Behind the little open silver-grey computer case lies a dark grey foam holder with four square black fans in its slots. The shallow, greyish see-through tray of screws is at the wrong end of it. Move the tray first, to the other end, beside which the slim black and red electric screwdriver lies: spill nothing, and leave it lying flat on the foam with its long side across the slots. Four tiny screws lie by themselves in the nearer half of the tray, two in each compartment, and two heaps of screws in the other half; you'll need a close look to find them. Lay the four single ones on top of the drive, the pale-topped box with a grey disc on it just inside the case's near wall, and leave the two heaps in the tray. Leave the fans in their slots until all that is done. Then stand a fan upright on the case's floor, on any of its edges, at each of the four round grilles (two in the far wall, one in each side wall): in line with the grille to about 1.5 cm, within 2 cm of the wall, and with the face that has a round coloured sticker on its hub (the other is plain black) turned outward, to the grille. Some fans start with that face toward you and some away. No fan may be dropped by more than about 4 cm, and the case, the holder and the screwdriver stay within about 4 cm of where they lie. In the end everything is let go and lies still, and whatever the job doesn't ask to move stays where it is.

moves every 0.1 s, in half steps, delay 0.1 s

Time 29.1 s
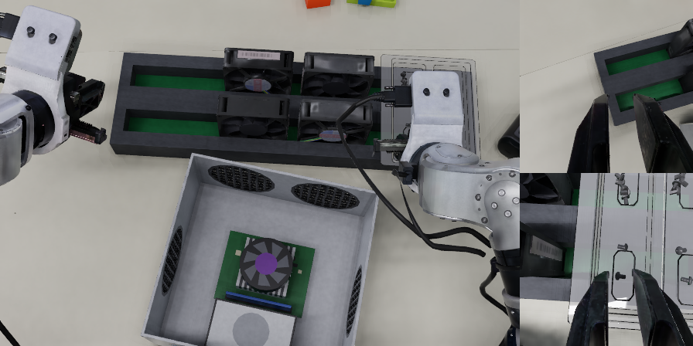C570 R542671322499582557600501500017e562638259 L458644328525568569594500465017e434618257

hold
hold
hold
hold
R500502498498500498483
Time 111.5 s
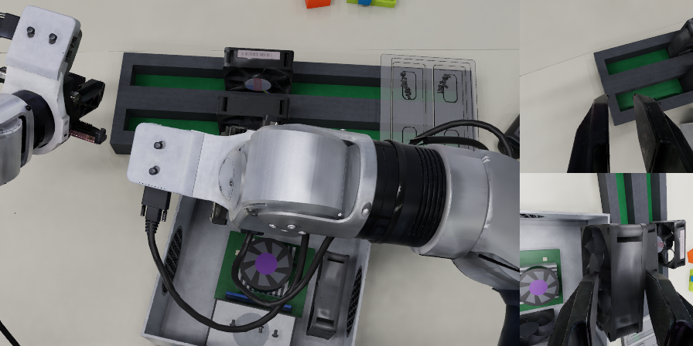C570 R492640304479588543519460590032e539596275 L458644328525568569594500465017e434618257

R498560500
R500556502
R500556498e506518502
R500546496e504508502
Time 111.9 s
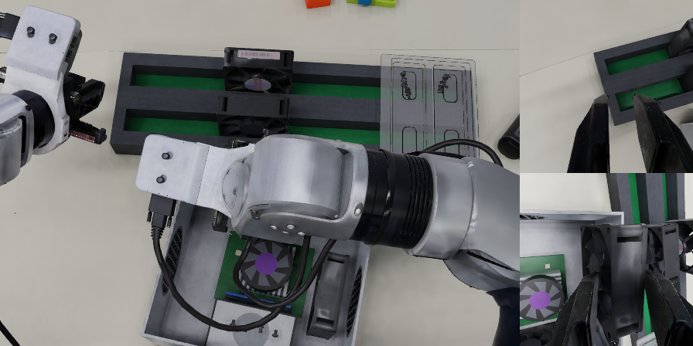C570 R492649304479588542521462590032e539601276 L458644328525568569594500465017e434618257

R500542496
R502540500
R502540502
R502534502
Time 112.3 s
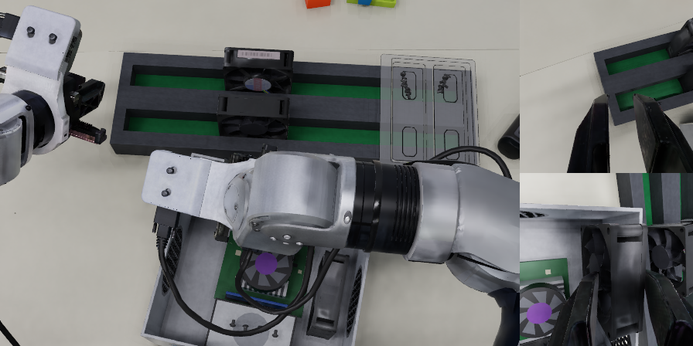C570 R492656304479588542521462590032e540604276 L458644328525568569594500465017e434618257

R500528500
R500520498
R500518498
R502520500
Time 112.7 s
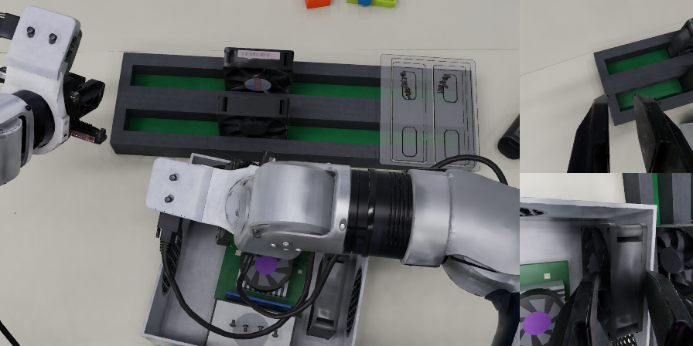C570 R492660304479588542521462590032e540606276 L458644328525568569594500465017e434618257

R502522500
R502522500
R500516498
R500512498
